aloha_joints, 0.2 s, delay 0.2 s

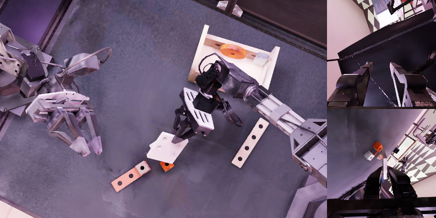R joints -24 29 2 52 81 109, 23 -24 110, -79 15 -60, -59 -50 64, 9. L joints -3 -33 44 47 -29 -113, -97 96 431, -38 -91 18, 32 -31 -90, 33. Camera -109 -52 1212, 16 8 -98, 43 -91 0
[-0.046, -0.584, 0.770, 0.828, -0.500, -1.974, 0.58, -0.426, 0.506, 0.042, 0.903, 1.415, 1.910, 0.15]

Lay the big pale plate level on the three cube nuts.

[-0.046, -0.584, 0.770, 0.828, -0.500, -1.974, 0.59, -0.385, 0.486, 0.285, 1.268, 1.236, 2.255, 0.00]
